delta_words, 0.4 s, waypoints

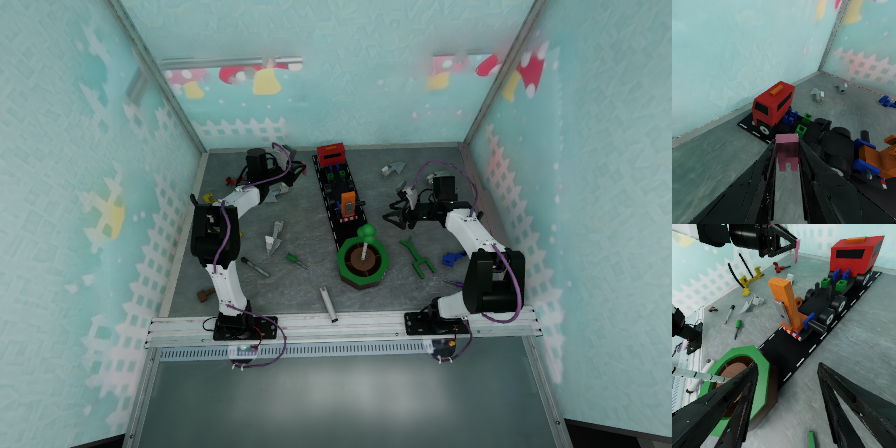R 165 795 477, -81 50 29, 47 28 84, 60. L -135 795 673, 72 32 62, 68 -14 -72, 21. Camera 953, -1 88 48, 100 1 0

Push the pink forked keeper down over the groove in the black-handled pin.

R down 1 near 1 tipaway 0 close 1 L right 60 up 10 near 50 tipaway 12 cw 15 tipright 5 close 21
